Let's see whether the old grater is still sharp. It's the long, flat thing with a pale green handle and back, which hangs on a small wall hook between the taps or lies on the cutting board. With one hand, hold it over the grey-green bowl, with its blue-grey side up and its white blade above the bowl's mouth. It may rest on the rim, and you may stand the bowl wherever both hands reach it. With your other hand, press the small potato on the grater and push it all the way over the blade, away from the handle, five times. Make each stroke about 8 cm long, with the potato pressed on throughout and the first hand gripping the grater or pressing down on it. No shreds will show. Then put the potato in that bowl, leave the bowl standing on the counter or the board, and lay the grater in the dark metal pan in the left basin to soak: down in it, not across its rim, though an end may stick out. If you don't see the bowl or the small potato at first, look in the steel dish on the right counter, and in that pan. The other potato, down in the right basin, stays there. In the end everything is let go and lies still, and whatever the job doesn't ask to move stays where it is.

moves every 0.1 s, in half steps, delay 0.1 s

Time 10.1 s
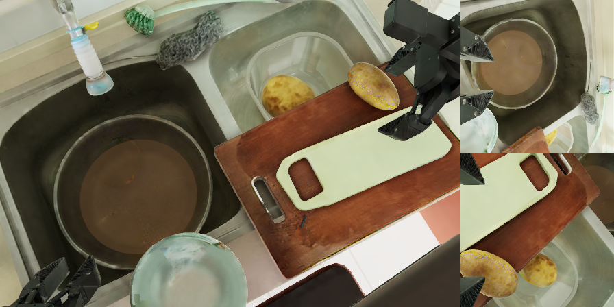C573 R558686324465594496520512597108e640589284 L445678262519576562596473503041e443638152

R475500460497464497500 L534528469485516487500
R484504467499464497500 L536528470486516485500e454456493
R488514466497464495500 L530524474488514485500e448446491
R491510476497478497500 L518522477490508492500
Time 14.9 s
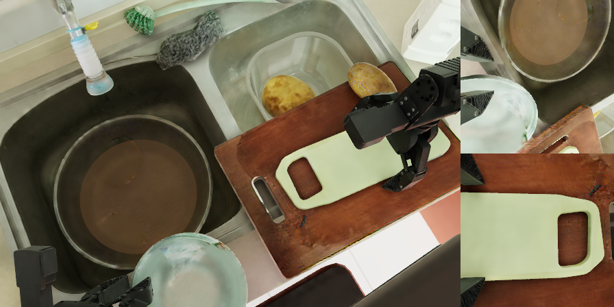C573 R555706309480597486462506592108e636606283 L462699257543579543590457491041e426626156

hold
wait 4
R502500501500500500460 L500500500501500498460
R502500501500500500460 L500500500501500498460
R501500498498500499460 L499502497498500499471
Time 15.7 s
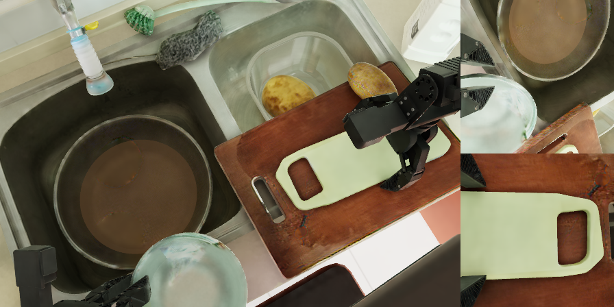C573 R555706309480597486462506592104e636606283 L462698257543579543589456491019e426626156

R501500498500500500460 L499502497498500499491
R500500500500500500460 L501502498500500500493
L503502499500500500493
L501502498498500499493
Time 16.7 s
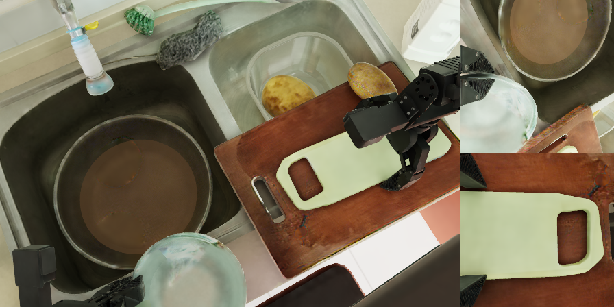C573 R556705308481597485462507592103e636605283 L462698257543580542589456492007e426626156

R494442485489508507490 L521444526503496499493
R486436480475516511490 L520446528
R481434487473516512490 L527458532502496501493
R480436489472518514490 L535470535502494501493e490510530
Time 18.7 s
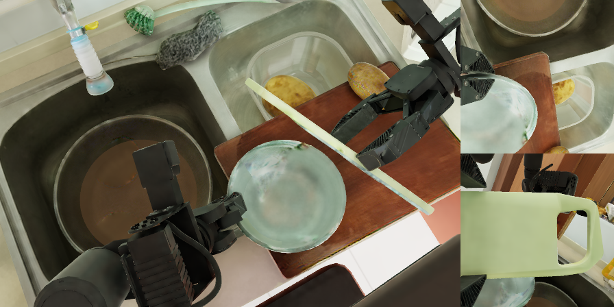C573 R530658294423528443490584554103e638602283 L501687288533582546588456516007e443652190

R481484500483512507490 L522498522
R484486499485510508490 L516502516
R477478499480512510490 L512508515
R480482497480510508490 L516508514503498499493
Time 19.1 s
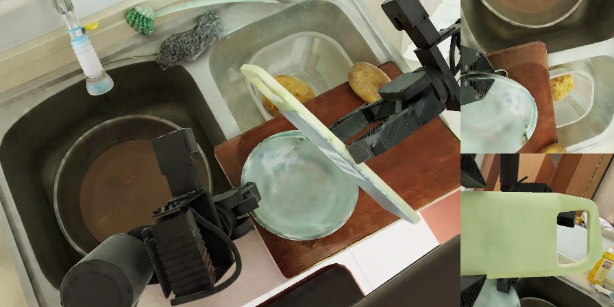C573 R526654294416514447489590541103e637606282 L505688292532583546588456517007e448654195

R490490499490506505490 L509502511
R490492499492506504490 L508502507e494498504
R488488498490506505490 L508504507e494496506
R490486499490504505490 L506502506
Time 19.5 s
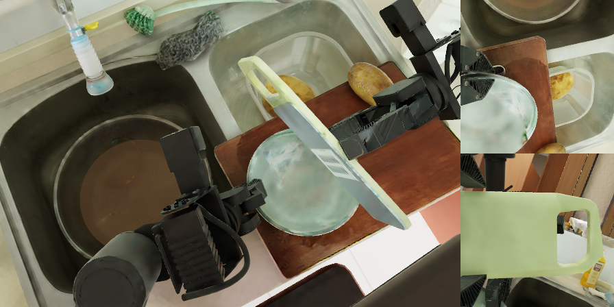C573 R523652293413506451488593534103e637609281 L507690293532583546588456518007e449654196

R492490499492504504490 L506502508
R492492499492506504490 L505500510
R490490499492506506490 L506500508
R490488499492504506490 L506500508
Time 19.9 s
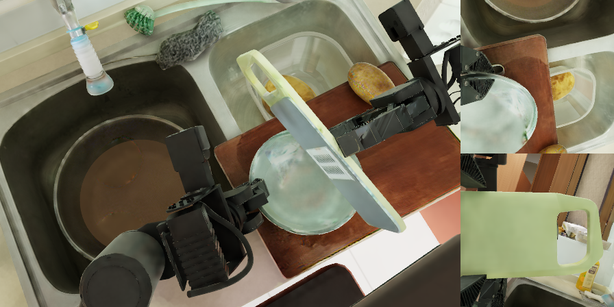C573 R521651293411501454486595528103e637610280 L508692294532583546588456517007e449654196

R494492500495502503490 L504498506
R498496499 L503496505
R498496499 L503494505
R498496499 L503494505
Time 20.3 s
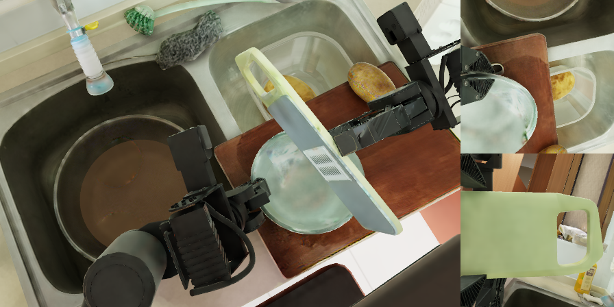C573 R521650293411499455486596526103e637611279 L509692294532583546588456517007e449654197

R498496499 L501494504
R498496499 L500494506
R500496500 L501496504
L499496502
hold
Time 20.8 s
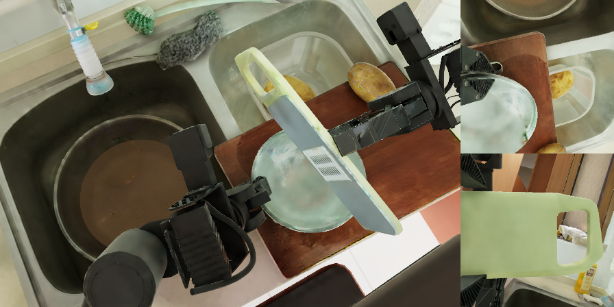C573 R520650293411498455485596526103e637611279 L509692295532582547588456517007e449654197

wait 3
L500500500498500499529
L500500500498500499529
L497502501500498500523
L498502499500498500508
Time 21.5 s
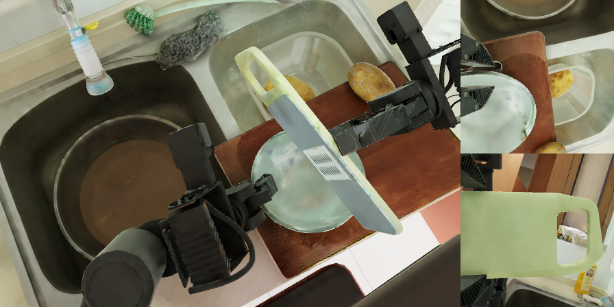C573 R520649293411498455485596526103e637611279 L509691295533582547588455518030e449654197

hold
hold
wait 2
L489468488508500490500
L477434475518500479500
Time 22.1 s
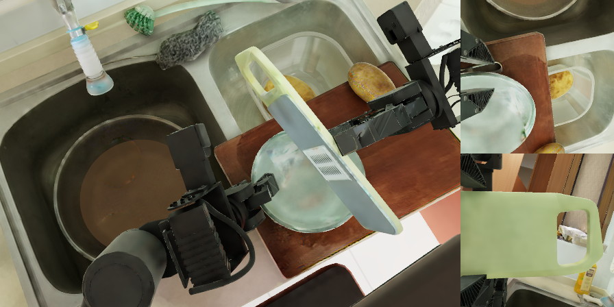C573 R520649293411498455485596526103e637611279 L509690294534581548587454517035e449654195

L474438495522498474500
L486456516522498472500
L487464527522496472500
L487464527522496472500
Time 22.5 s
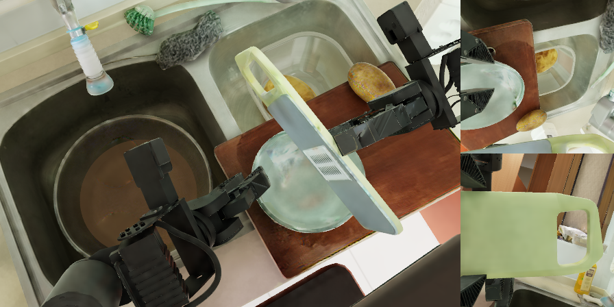C573 R520649293411498455485596526103e637611279 L506678295549564560575435508035e444651185

L486466529522498472500
L484470528520498473500
L483470530520496473500
L488468530520496471500e521508488
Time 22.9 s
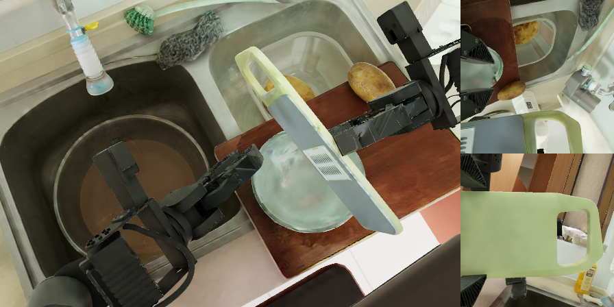C573 R520649293411498455485596526103e637611279 L505669302560540569559419496035e444651180

L488468530520498471500
L488468530520498471500
L485468531522496472500
L490468530520496471500
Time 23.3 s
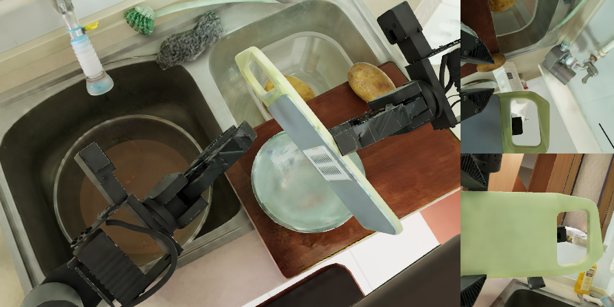C573 R520649293411498455485596526103e637611279 L503660308565514574540410482035e447652180

L490468530520498471500
L489466532522498472500
L493484521512498483500
L500500506
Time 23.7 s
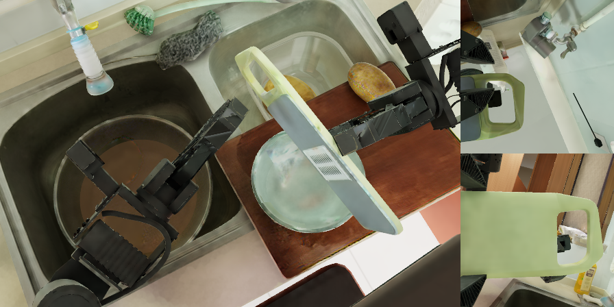C573 R520649293411498455485596526103e637611279 L501653314564489576522408468035e452654182

hold
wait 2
L513498513
L521498524
L521496524
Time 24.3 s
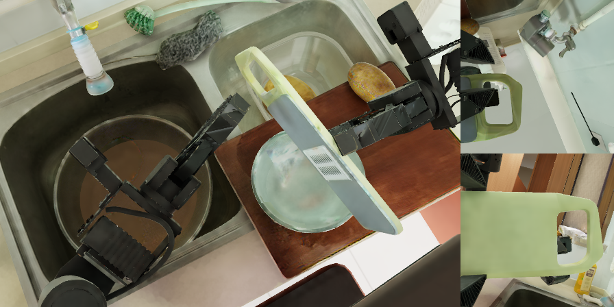C573 R520649293411498455485596526103e637611279 L502653315564488576521408468035e453655184

L516498520
L510498514
L509500511
L507500511
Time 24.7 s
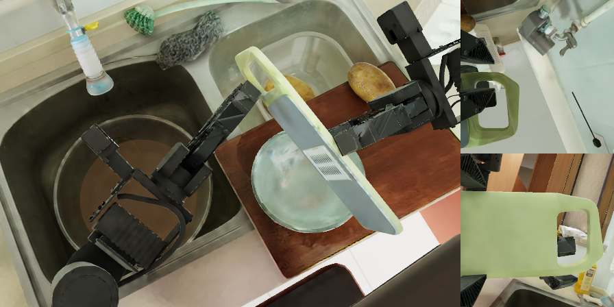C573 R520649293411498455485596526103e637611279 L505652319564488576521408468035e455656188

L509500511e489498513
L509500511e487496515
L509502510
L508500509
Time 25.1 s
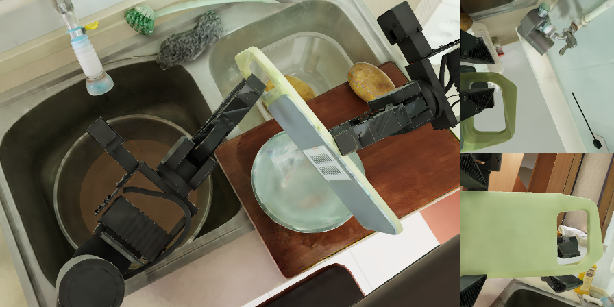C573 R520649293411498455485596526103e637611279 L507652321564488576521408468035e454656190

L504500506
hold
hold
hold
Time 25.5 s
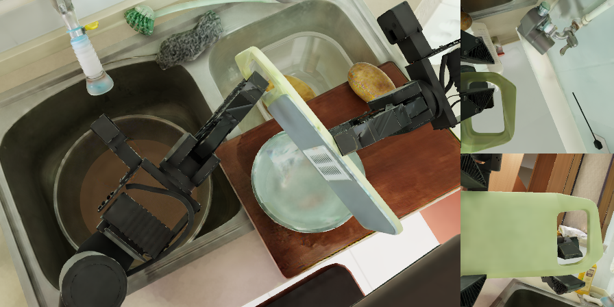C573 R520649293411498455485596526103e637611279 L508652322564488576521408468035e454656191

L499502502498502499465
L499500502498502499465
L500500500500500500476
L500502500500500500489
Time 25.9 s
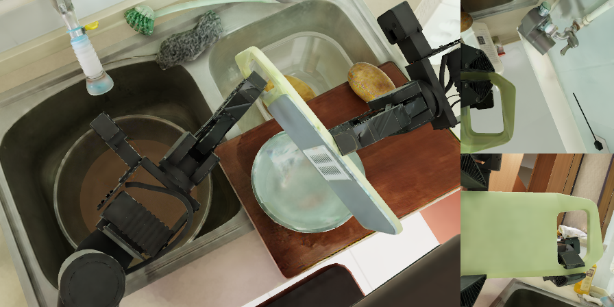C573 R520650293411498455485596526103e637611279 L508652322565488575520407468011e454656192

L500502500500500500489
L500500500500500500489
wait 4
R500500500500500500514
R500500500500500500506
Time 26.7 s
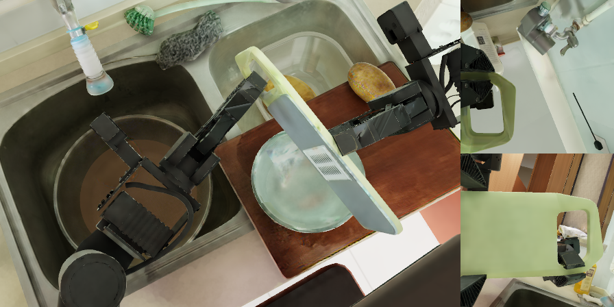C573 R520650293411498455485596526103e637611279 L508652322564488575520407468011e454656191

R500500500500500500505
hold
hold
hold
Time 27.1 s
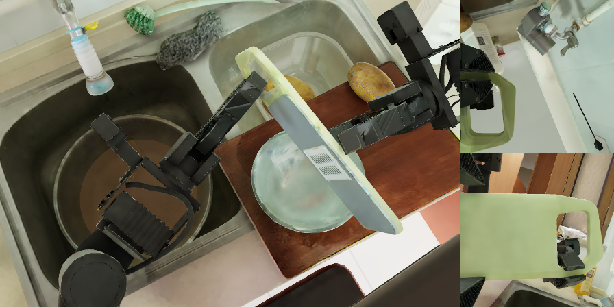C573 R520649293411498455485595526108e637610279 L508652322564488576520407468011e454656191

hold
R525502513
R549504525
R549520531509506486500
R537534527517510474500
R535534520520508471500
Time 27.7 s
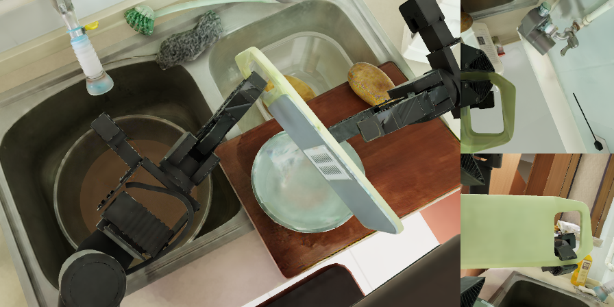C573 R527650297410502457488595528108e639604280 L508652322565488575520407468011e454656191

R536538518521506469500
R539544511520506467500
R543546510518508466500
R538534519519508468500
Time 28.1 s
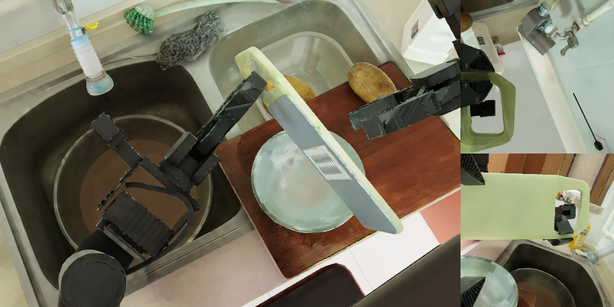C573 R534658303411530467513588545108e635572289 L508652322565488575520407468011e454656191

R534528524520508471500
R533528526522508472500
R533528526522510472500
R532526530520510473500
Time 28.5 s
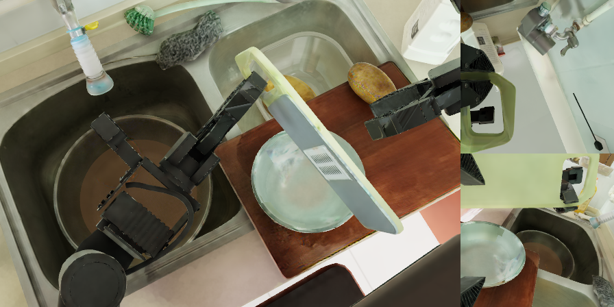C573 R541665309418554480535575557108e632559288 L508652322565488575520407468011e454656191

R532526530520508473500
R529528533522508472500
R528528535522508472500
R528526537520508473500
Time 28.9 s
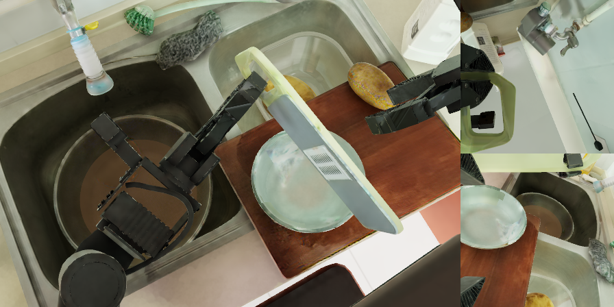C573 R548671316431572495553556564108e630553287 L508652322564488576520407468011e454656191

R526524541522508474500
R525526540522508474500
R525528540520508473500
R521526539519508475500
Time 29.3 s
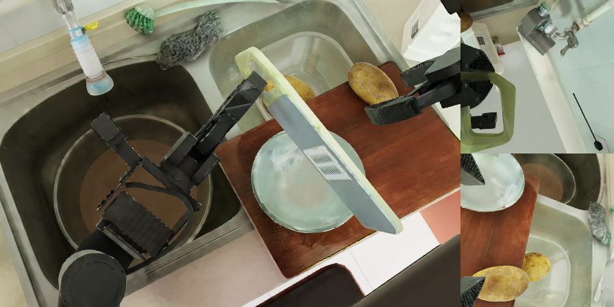C573 R554677326447584512567532567108e628552288 L508652322564488576520407468011e454656191

R516522529515506480500
R512520521511504485500
R507512511505502491500
R505510510504502493500
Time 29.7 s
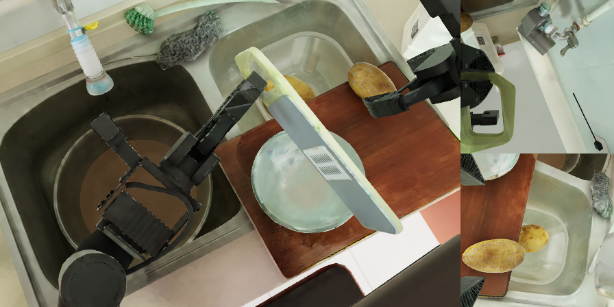C573 R558681332460589524574515566108e627554291 L508652322564488576520407468011e454656191

R509510516507502492500
R508510513505502491500
R509508511504502493500
R505508510504502495500
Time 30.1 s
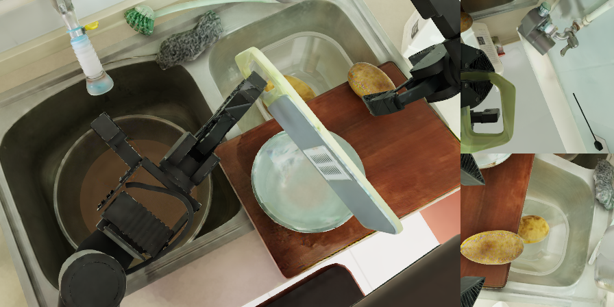C573 R559683335466590528575508565108e626555293 L508652322564488576520407468011e454656191

R506508508504502495500
R506506508504502495500
R506506508504502495500
R504506508504500495500
